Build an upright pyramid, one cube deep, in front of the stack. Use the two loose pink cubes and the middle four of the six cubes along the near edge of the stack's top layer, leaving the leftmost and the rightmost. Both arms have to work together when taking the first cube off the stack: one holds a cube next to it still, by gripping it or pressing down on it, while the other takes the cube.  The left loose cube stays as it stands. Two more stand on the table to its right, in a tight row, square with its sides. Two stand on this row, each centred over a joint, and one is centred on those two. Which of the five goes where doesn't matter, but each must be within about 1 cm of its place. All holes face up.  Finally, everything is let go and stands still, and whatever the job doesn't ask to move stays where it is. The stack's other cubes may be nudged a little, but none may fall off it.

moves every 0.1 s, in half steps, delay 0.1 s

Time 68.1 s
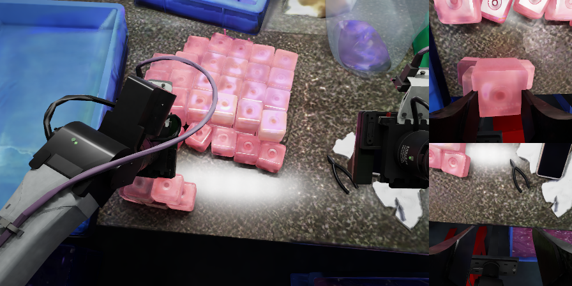C567 R563614292501586552600500498073 L470635300506588548599501486046

L484510469494508500490
L486514473494506500490
L486520477494504502490
L489518481496504502490
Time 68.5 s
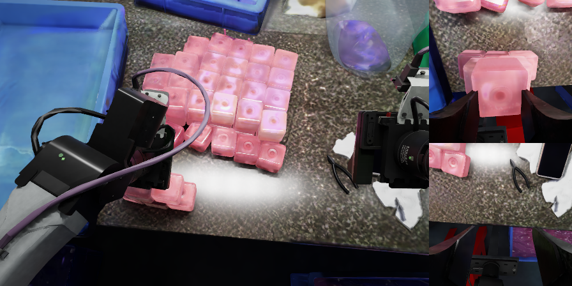C567 R563614292501586552600500498073 L469636296508588546599500483046

L489516483
L491514487
L495508492
hold
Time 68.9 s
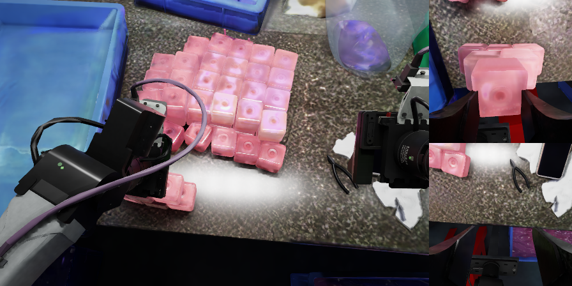C567 R563614292501586552600500498073 L467639293507589544598501482046

hold
hold
L500500502502506498490
L500500502502510498490
L500502504502508498490
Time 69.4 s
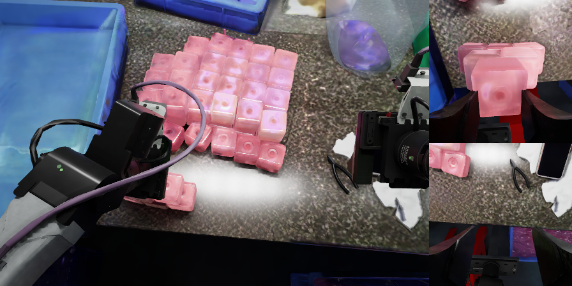C567 R563614292501586552600500498073 L467639293508589544598501480045

L502506504502506498490
L502506502500504498528
L502502502500502500528
L502500502500502500520
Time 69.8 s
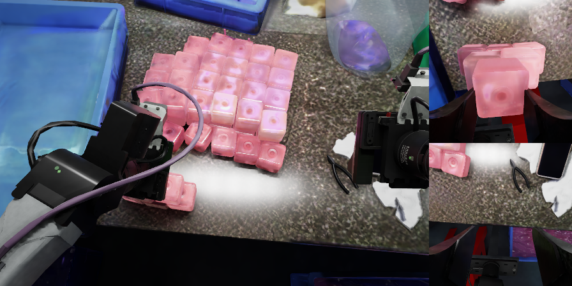C567 R563614292501586552600500498073 L467639294510589544598501478071

hold
hold
hold
hold
